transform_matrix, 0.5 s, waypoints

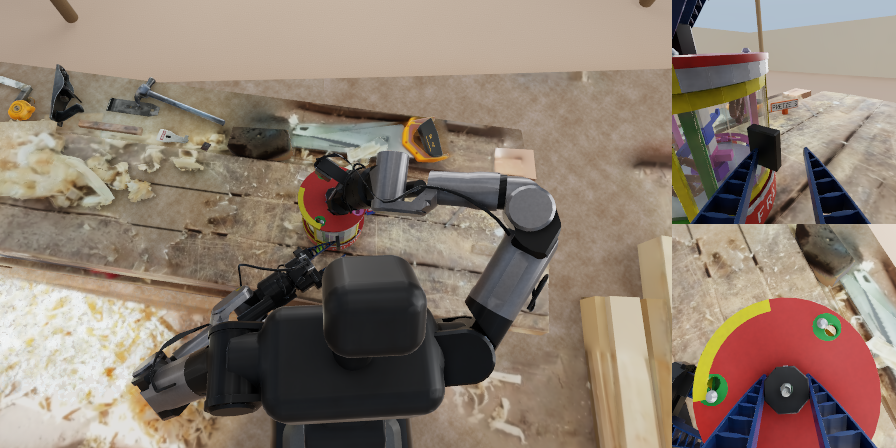R 397 13 217, 27 41 -87, 83 -55 0, 37. L 276 9 115, 54 -84 -1, -84 -54 -1, 41. Camera -14 33 1271, 30 -2 -95, -5 -100 1
right matrix: 0.477 0.835 0.274 0.397 0.725 -0.550 0.414 0.013 0.496 0.001 -0.868 0.217; gripper: 0.037
left matrix: -0.002 -0.839 0.544 0.276 -0.009 -0.544 -0.839 0.009 1.000 -0.007 -0.006 0.115; gripper: 0.041

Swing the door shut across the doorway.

right matrix: 0.477 0.835 0.274 0.397 0.725 -0.550 0.416 0.013 0.498 0.000 -0.867 0.217; gripper: 0.000
left matrix: 0.000 -0.833 0.553 0.276 -0.007 -0.553 -0.833 0.002 1.000 -0.004 -0.006 0.115; gripper: 0.040
